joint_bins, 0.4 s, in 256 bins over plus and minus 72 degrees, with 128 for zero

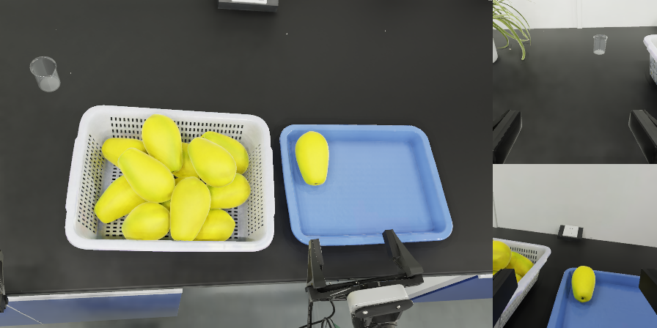R joints 6 0 1 -5 9 -3, 179 -281 195, 100 9 -4, 9 -98 16, 97. L joints 5 -1 3 -2 22 4, 174 302 129, 95 6 -30, 5 -100 -4, 97. Camera -3 -1 859, 42 -17 -89, -6 -99 16

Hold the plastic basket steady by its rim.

135 146 108 134 147 132 255 126 150 115 119 138 129 220
